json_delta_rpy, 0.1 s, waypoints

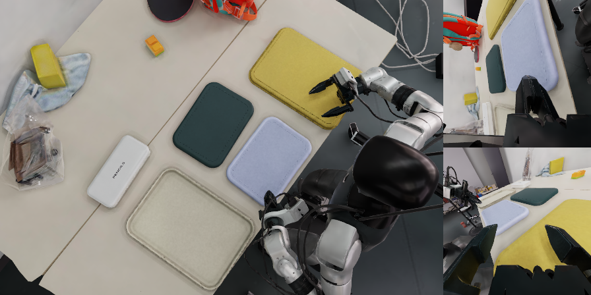R 200 -206 63, 54 83 -16, 77 -56 -29, 81. L 174 92 64, 46 -64 -62, -70 17 -69, 0. Camera 193 290 1217, 14 -19 -97, -82 -57 0

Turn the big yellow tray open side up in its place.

{"right": {"position": {"x": -5.6, "y": -47.4, "z": -0.4}, "rotation": {"roll": -0.7, "pitch": 2.4, "yaw": -9.6}, "grip": 1.00}, "left": {"position": {"x": 13.1, "y": -47.2, "z": -0.6}, "rotation": {"roll": -5.8, "pitch": 2.5, "yaw": -8.0}}}
